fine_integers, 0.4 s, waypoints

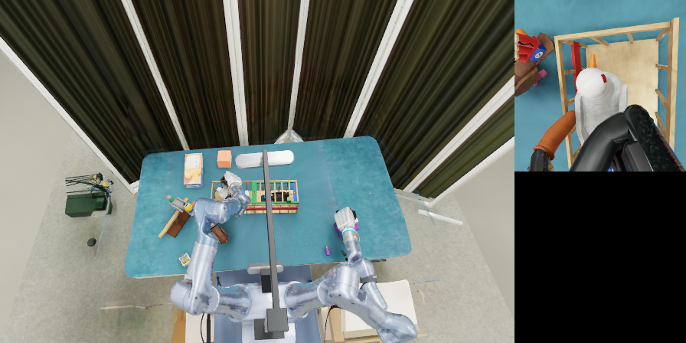R 320 -400 118, 4 -12 -99, 96 28 1, 84, tips -45 75 132, -58 147 142, -43 77 79, -57 76 66, -73 78 57. L 506 151 134, -24 17 -96, 96 -11 -26, 53, tips 16 87 127, 34 137 143, 30 84 80, 44 81 69, 59 84 56. Camera -103 22 1354, 51 -1 -86, -6 -100 -2
32036,-40033,11753,18237,24214,-1101,8449,-4529,7477,13150,-5780,14674,14228,-4273,7711,7883,-5689,7630,6607,-7272,7819,5668,50563,15116,13368,-21427,-18774,982,5255,1577,8747,12729,3410,13715,14302,2996,8357,7979,4431,8131,6911,5857,8412,5620

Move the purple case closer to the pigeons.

32148,-40398,10285,18648,23992,-1122,9054,-4523,7500,13137,-5783,14648,14230,-4272,7711,7882,-5689,7630,6607,-7264,7821,5659,50487,15131,13317,-21417,-18768,999,628,1584,8720,12755,3414,13671,14300,2996,8357,7978,4431,8131,6911,5854,8414,5615
